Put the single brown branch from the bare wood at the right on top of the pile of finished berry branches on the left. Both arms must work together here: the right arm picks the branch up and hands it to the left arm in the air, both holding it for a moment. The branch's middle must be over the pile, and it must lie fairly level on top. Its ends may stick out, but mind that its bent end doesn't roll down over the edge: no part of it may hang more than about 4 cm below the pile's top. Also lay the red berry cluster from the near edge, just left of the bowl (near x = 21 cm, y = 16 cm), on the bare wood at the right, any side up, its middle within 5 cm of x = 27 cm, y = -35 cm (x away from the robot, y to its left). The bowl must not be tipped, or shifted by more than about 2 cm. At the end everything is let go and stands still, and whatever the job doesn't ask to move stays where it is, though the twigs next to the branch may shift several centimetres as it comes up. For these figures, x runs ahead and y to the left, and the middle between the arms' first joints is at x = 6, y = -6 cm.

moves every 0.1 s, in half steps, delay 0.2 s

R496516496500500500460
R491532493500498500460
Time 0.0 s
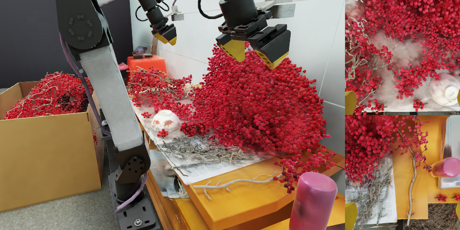C522 R546522368546587518536500407095 L500521489547587516532500405094

R483554489500498502462
R477562486500496498483
R477564484500494496491
R479564486500494494500
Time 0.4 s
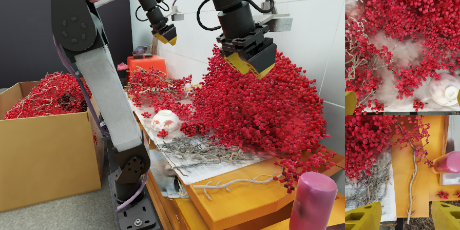C522 R544531366543589517535501406039 L500521489547587516532500405094

R485562487503492492500
R485564489503492492500
R485566489503492492500
R485566491501492492500
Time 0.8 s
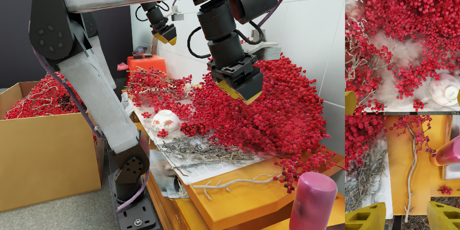C522 R539543363542589516536500407039 L500521489547587516532500405094

R487566491500492494500
R487566489502492494500
R489560489502492494500
R489552491502492494500
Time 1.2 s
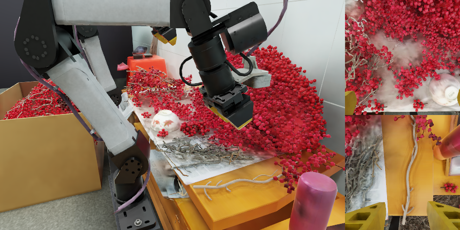C522 R535556360541590517537500407039 L500521489547587516532500405094

R492540497503490492500
R498522502503492492500
R498518502502492494500
R498516502502494494500
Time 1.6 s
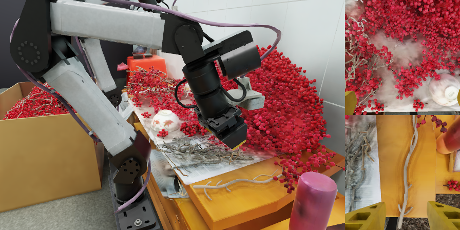C522 R533565358541590517538500408039 L500521489547587516532500405094

R494522500502494496500
R492520501
R494516502
R494516502
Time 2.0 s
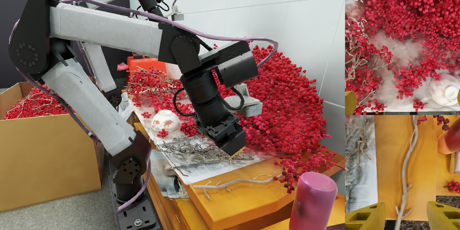C522 R532568357542589517540499408039 L500521489547587516532500405094

R492516501
R492516501
R494508504
R496504504
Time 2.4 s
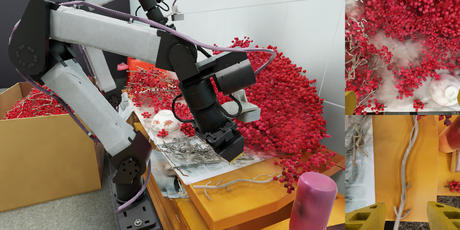C522 R532570357542589517540499408039 L500521489547587516532500405094

R498500506
R496502506
R496502506
R496502506
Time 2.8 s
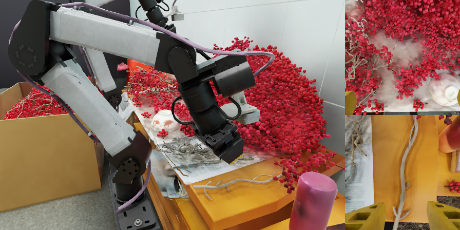C522 R532571356543589518540499408039 L500521489547587516532500405094

R496502506
R496502504
R496500502
hold
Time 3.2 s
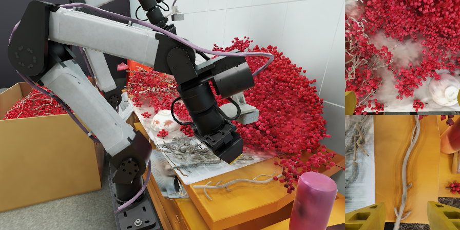C522 R531571357543588519541500409039 L500521489547587516532500405094

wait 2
R504516502
R510530505
R521552510
R531564511
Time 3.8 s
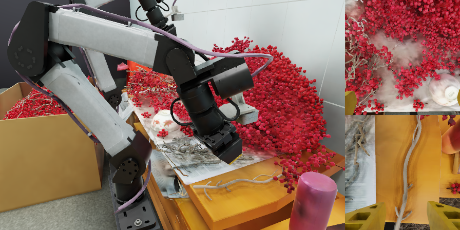C522 R531572357543588520542500409039 L500521489547587516532500405094

R539566511498504498500
R542554505496506494500
R544538504497508490500
R540518499497508488500
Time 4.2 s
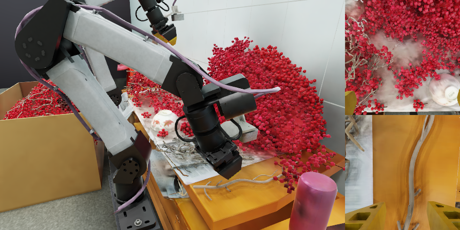C522 R533585360538590521543503410039 L500521489547587516532500405094

R534516499497506492500
R528516498496506494500
R522522500496506496500
R518522499498506498500
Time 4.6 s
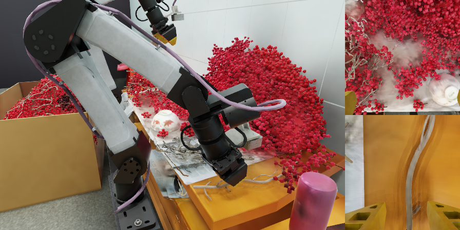C522 R537588360541589520542501409039 L500521489547587516532500405094

R516520499498504498500
R518516499498504496500
R516518501496504496500
R514516501
